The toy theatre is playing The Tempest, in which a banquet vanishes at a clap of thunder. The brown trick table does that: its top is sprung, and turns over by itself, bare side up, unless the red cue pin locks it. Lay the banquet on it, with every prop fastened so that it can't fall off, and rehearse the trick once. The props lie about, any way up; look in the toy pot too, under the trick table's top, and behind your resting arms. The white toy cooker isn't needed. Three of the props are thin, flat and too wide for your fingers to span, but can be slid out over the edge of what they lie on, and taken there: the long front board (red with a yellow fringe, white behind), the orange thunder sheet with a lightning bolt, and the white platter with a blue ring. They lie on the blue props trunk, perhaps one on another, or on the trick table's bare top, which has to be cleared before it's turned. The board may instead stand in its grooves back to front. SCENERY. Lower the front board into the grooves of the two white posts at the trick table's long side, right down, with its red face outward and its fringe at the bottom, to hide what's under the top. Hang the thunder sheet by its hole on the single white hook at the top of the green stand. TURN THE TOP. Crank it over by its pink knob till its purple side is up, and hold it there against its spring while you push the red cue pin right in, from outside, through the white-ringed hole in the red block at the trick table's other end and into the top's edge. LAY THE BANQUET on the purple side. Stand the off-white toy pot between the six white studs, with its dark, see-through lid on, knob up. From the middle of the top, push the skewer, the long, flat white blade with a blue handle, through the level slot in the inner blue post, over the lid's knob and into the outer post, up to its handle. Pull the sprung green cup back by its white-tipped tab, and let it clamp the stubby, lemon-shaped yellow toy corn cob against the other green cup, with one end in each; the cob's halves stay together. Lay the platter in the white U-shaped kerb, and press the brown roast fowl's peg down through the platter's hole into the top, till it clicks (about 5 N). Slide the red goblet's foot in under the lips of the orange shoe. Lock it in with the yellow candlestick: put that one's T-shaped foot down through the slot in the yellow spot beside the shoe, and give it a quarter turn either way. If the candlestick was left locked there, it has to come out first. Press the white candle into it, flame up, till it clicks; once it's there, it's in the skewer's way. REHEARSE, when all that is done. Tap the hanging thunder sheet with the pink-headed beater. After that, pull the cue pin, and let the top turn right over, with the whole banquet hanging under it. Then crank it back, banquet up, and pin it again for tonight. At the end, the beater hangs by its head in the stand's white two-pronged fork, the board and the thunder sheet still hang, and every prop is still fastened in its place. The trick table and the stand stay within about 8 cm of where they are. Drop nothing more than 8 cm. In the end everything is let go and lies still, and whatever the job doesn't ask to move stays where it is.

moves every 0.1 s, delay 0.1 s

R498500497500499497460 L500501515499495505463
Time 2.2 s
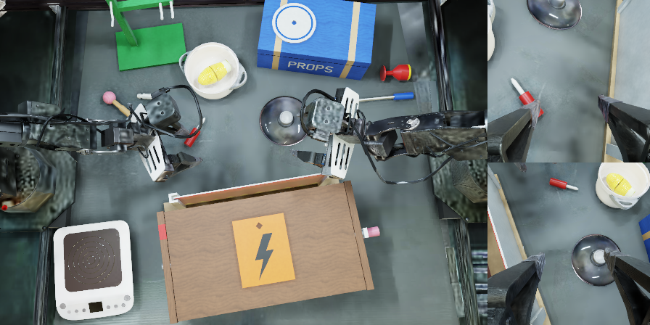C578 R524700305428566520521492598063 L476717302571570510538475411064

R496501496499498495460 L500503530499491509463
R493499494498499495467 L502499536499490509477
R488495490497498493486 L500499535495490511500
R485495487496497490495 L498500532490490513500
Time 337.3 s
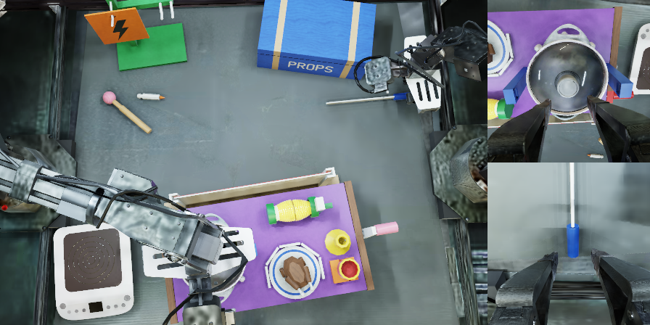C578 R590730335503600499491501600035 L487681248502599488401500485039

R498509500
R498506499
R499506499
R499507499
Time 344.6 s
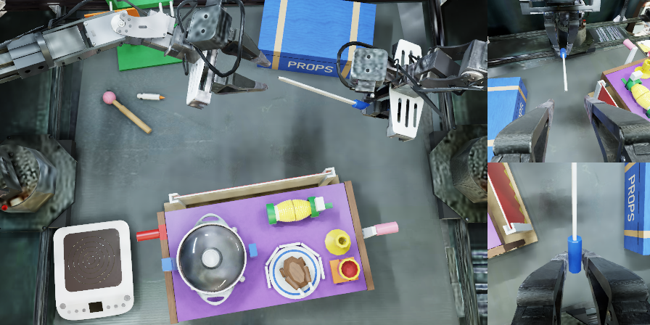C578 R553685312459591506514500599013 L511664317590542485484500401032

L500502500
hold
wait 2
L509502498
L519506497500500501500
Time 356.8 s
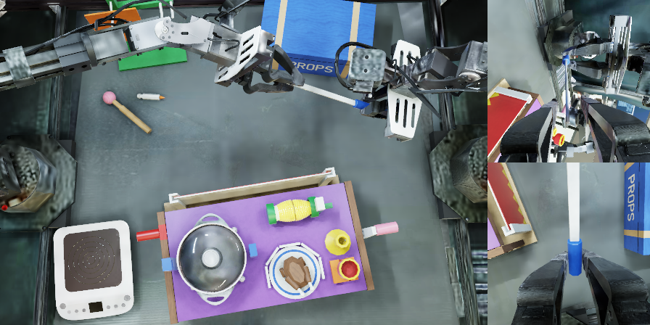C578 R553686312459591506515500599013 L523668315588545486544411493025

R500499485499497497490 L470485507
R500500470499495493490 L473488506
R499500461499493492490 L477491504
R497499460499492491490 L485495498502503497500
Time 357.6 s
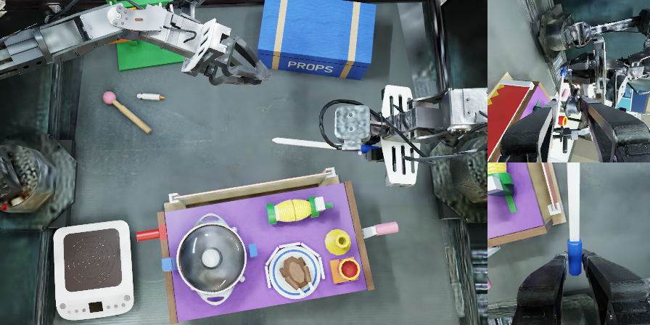C578 R553687290476597500501500600013 L510661314591538481534408480025

R497498462499494491490 L499503489505508491500
R498498461499493491490 L499503488505509491500
R497498460500493491490 L499504487505510491500
R498497461500494492490 L499506488504509491500
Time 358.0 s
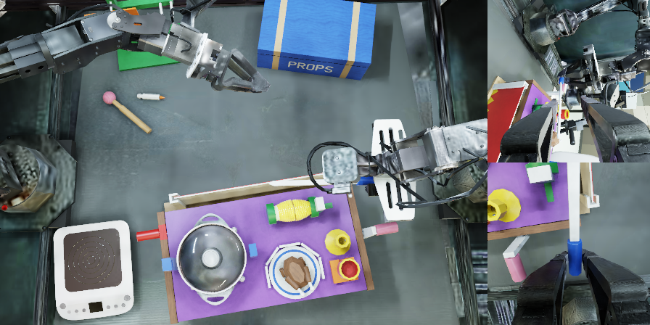C578 R553687278486599498494501600013 L510661310592529475521407469025

R498497459499493491490 L500509489504509492500
R498497459499493491490 L500510489504509492500
R498498460499494491490 L500510489504509492500
R498497475499496495490 L500510487505510490500
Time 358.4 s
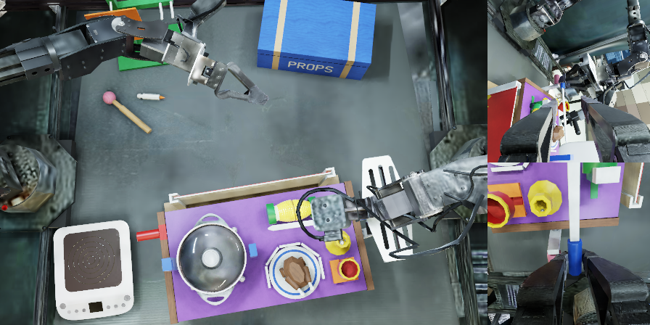C578 R553688263498600498486502599013 L510661305592521466506409460025

R498496488 L500510485507512488500
R498496498 L500512483507514488500
R499496499 L500511482508514487500
R499496500 L499512481508514487500
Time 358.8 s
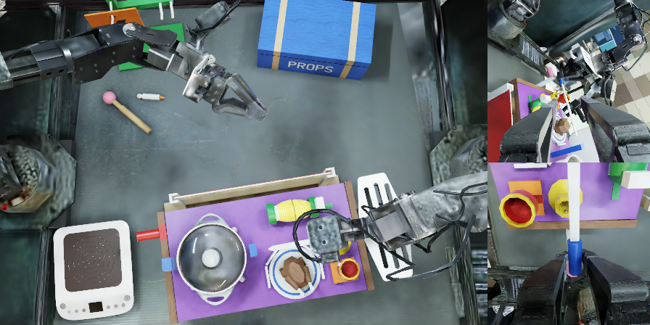C578 R553688259502600497483503598013 L510663300588512454485415449025

R499496499 L499511481508514487500
R498497500 L499512479508515487500
R499498500 L500510479508515486500
L501509478508515485500
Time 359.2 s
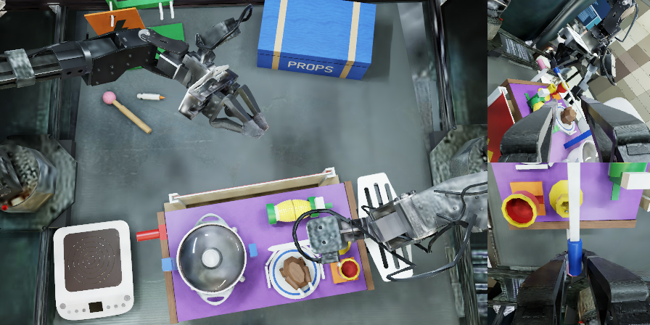C578 R553687259501600497483503598013 L510667294581506441463426443025

L501510477508516485500
L500511477509516486500
L500512477509516486500
L500512477509516485500
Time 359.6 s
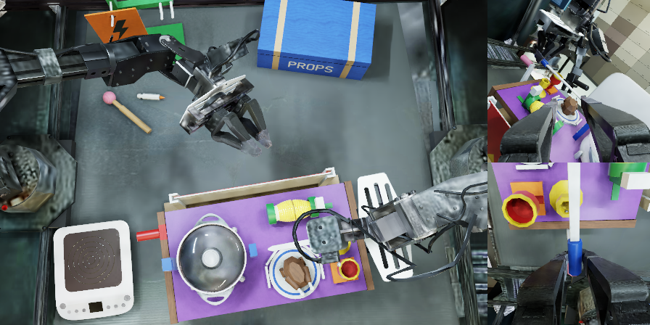C578 R553687259501600497483503598013 L510671287569501428441442443025

L499513477509516485500
L499514478509515486500
L499514478509515486500
L499515477509516486500
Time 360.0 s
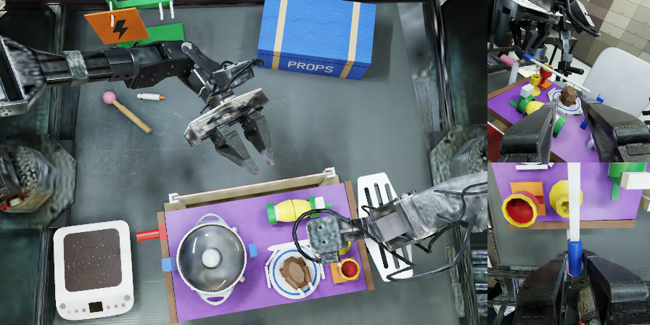C578 R553687259501600497483503598013 L510677280554501416421465450025

L498516478509516486500
L498515479508515487500
L498512481507513488500
L499510484505511491500
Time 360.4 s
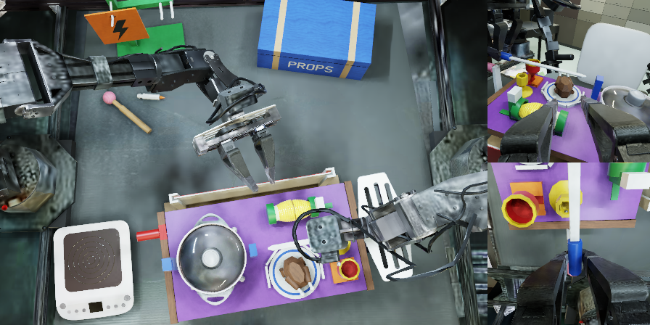C578 R553687259501600497483503598013 L510682274539505408409484461025

L499506489502507495500
L499504491502505495500
L499504492502505495500
L499504491502506495500
